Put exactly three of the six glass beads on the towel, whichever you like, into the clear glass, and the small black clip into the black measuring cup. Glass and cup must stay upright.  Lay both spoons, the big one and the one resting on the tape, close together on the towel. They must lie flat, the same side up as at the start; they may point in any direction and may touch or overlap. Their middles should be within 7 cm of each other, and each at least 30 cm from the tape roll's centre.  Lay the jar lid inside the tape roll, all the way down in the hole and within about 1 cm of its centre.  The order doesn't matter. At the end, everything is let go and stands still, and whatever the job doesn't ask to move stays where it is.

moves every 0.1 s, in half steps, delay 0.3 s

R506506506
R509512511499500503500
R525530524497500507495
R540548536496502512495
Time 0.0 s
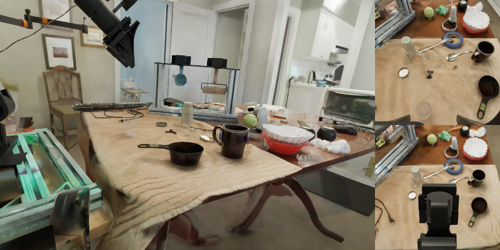C514 R456499414567567534545500411073

R555566548494504516493
R560576549495506518500
R556568543495508515500
R558564539494510513496
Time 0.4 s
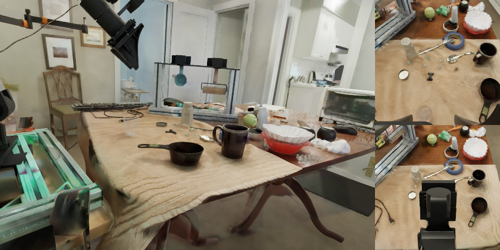C514 R460503418564569534546501411067

R560562542496510512495
R559562543496510512500
R556570543495510515496
R555572541494510516500
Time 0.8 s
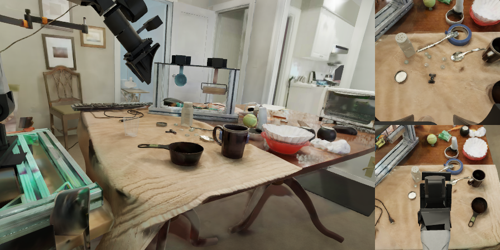C514 R469512424560574531544502410055

R551570539494510516500
R551574539492510517500
R548580538490510518500
R538578533490508518500
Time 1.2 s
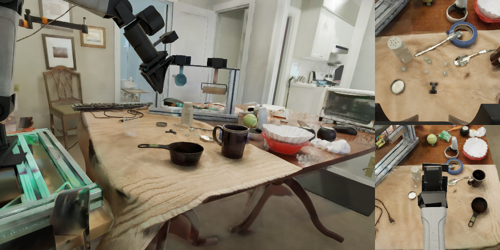C514 R479520431556578528541503409051

R522590524488508522494
R509594513486508526494
R504594509486508526500
R494582502485506524500
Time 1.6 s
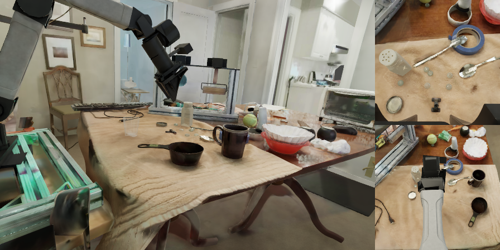C514 R489526438555579526539504408048

R484578494485504524500
R481572489486504523500
R481570489487504520500
R480570487487504520500
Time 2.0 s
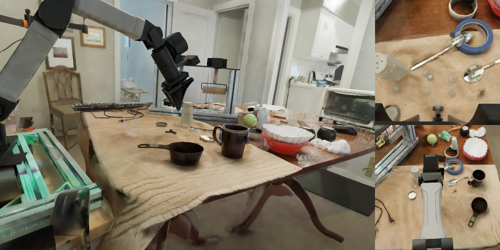C514 R492534440551583524537504407045

R480568487487504520500
R480564487487506520500
R481562486489506519500
R482560483489506519500
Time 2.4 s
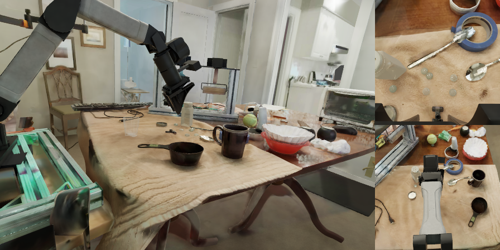C514 R492537440548585522537503407045

R483560480487506518500
R483556480487504518500
R482552483489504516500
R480548484489504516500
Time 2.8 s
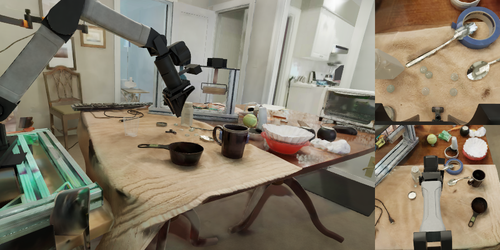C514 R492540440547586521536503407045

R481548486489504516500
R481548486489504516500
R480548484489504516500
R479544485490504514500
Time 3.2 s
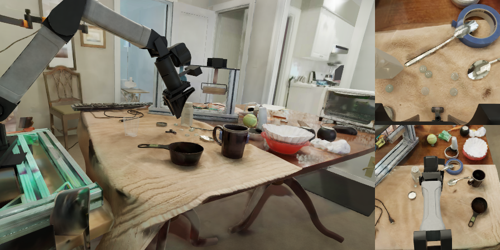C514 R492540440546586521536503407045

R484528489492502510500
R491512494
R497506495
R499504498
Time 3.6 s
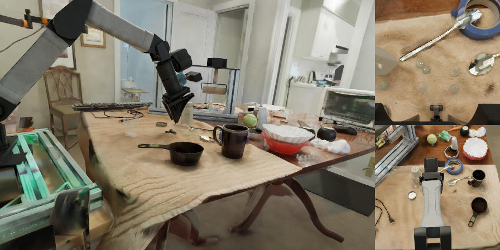C514 R490545438541589517535502406045

hold
hold
hold
hold
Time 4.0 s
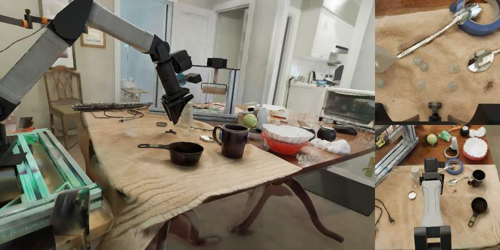C514 R490546438540590516535501406045

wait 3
R499512498
R497522499499500503500
R497530499498500504500
R501530502
R503526501499500503500
R506520501
R509516506502500499500
R509512506
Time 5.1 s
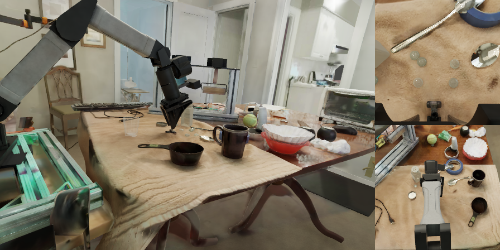C514 R488551437536592513535500406045

R510506508502500496500
R510508508
R510508508501500497500
R512506507
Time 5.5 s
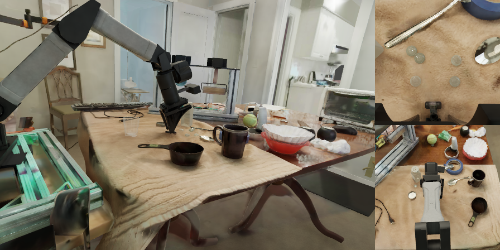C514 R487554436535593512535500406045

R512504507
R513496506504500495500
R513496506504500495500
R513496506
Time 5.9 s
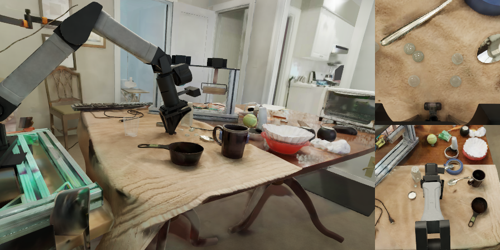C514 R487556436533594512535499406045

R513496509
R513496509
R511496510
R511496510
R513496509
R513496509504500495462
R513496509504500495462
R512496507502500496475
R512496507502500496487
R512496507502500496487
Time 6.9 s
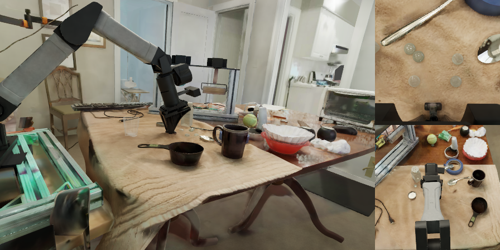C514 R487556436534593512535500406020

R512496507502500496487
R510496505
R510496505
R509496506
R509496506
R508496505
R504496502
hold
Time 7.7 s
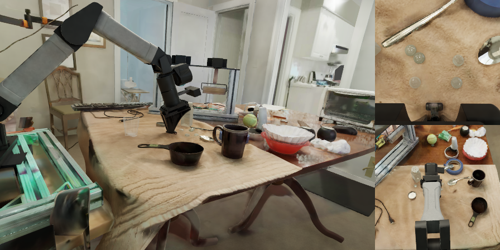C514 R488556437534593513535500406020

hold
R496498498
R495498496
R493498497
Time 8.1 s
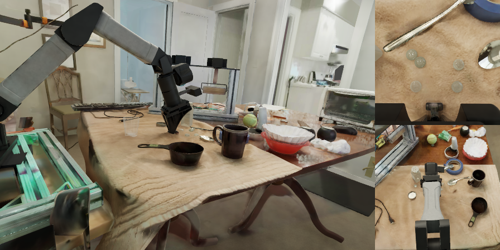C514 R489556438536592513535500406020

R493498497
R493498497
R495498496
R495498496
R493498497
R493498497
R495498496
R495500496
R496498498
R496498498
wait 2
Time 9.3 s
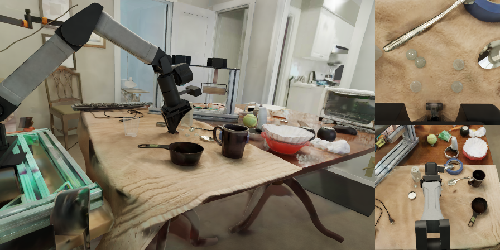C514 R489556437535593513535500406020

hold
R501476502502500496490
R505452504505500490490
R509420503509500485490
R514388503514500477490
R523372466514508474490
R533374429514514474490
R535418402508520483490
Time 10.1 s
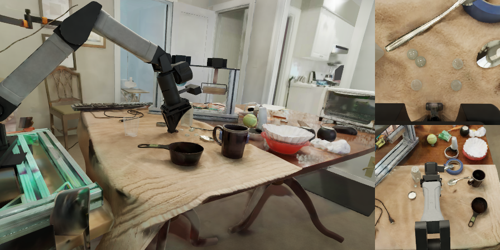C514 R489551438538591514535501406020

R532462391503520493490
R525494401500516500490
R509504437498508501490
R507502441498506501490
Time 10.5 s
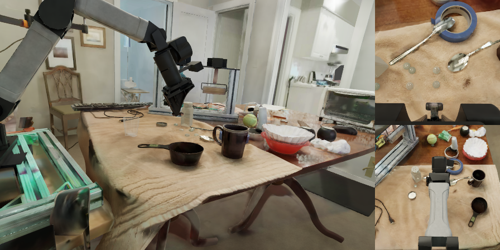C514 R494536425548586514524502403020

R510498434500506500490
R514496418500510500490
R513494428500508500490
R511490429500508500490
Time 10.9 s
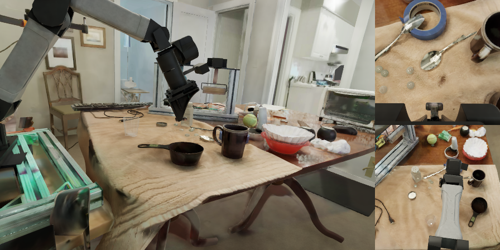C514 R496538415547588510518501402020

R511486431502506499490
R512486423502508499490
R511484436502506499490
R513484432502508499490
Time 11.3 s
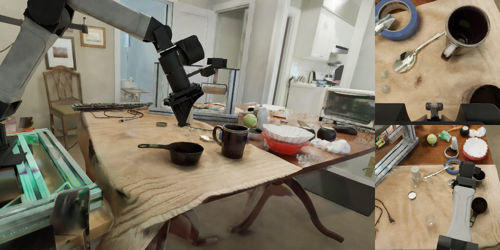C514 R498539402546589504510500400020

R515482434502506499490
R521480425503508498490
R523482440502506496490
R519510445501504502490
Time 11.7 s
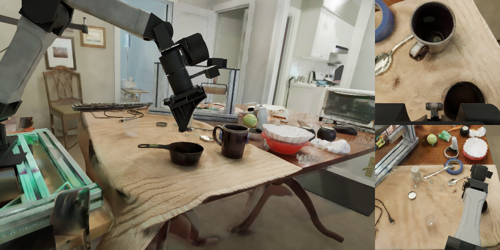C514 R499539390544590500502499400020

R512538459501502509490
R508556464501500513490
R506554472501500513490
R504548483503498512490
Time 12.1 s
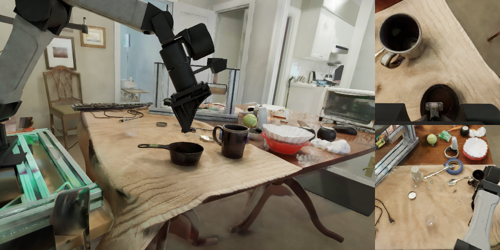C514 R501537379545589497496499400020

R507536496503496508490
R508532502503494505490
R508532505503494505490
R508532505503496505490
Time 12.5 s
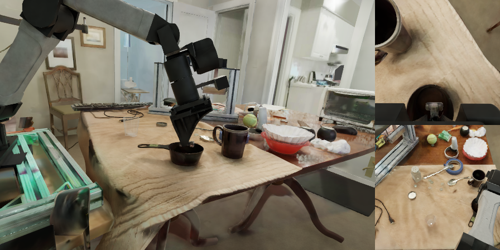C514 R500545376538592496494498400020

R508530505503496505490
R509528506503494505490
R508526509505494504490
R509526511504494502490
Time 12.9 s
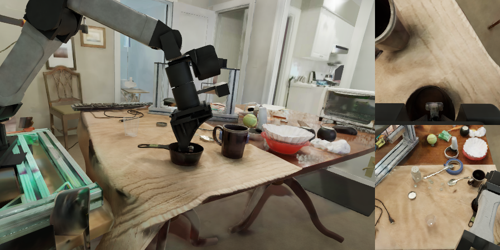C514 R500548376535594496494498400020

R509522511504494502490
R508518509504494502490
R510516508503494501490
R510514508503494501490
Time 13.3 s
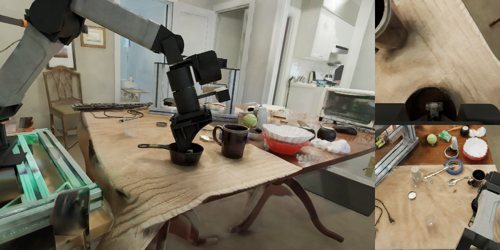C514 R500550376533594496494498400020

R510512508503494501490
R510512505
R509510506
R503506505
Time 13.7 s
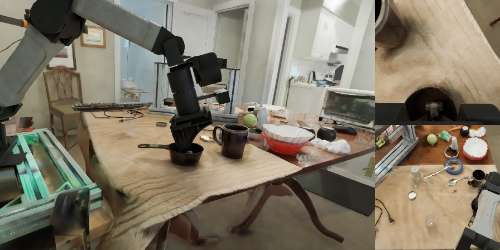C514 R500551376533594497495498400020

R502502503
hold
hold
hold
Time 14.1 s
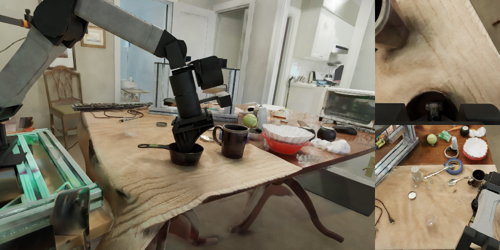C514 R500552377532595498497499400020

R503498501501502497517
R503498501501502497517
R506476498500502493514
R509454499501500487500
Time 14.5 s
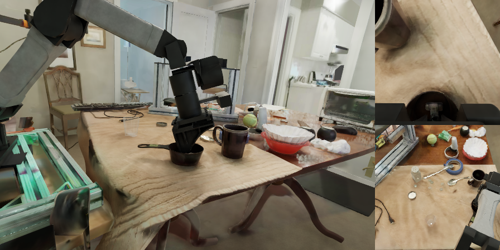C514 R500552377532595499497500400021

R512424500501500480500
R514394500502500473500
R524372523502508466500
R531366544504516462500
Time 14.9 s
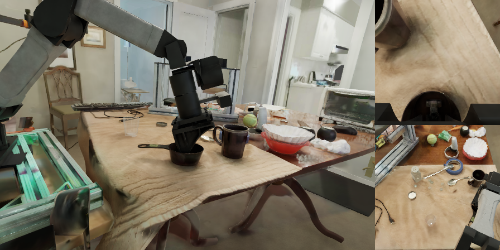C514 R501552377532595499497500400036

R539392565508528464500
R547418581510538467500
R550442582510548467488
R554454573512556466488
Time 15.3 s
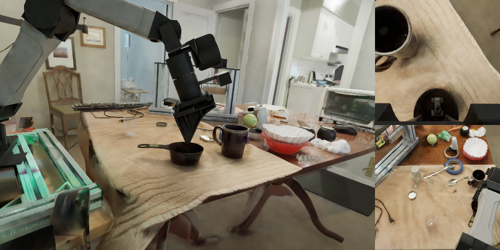C514 R504539381544590500493503400036

R557474566512560466500
R559486562513560468500
R563498564513560468500
R561510565513560468500
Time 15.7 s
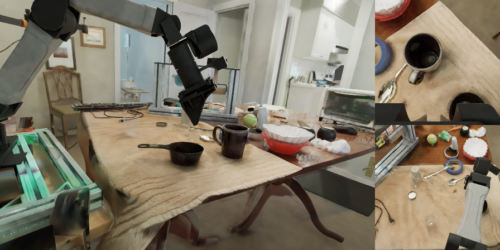C514 R509534396553585495476510403025

R558518565512562471500
R558516565513562468500
R558520558511558469500
R549522542509552473500
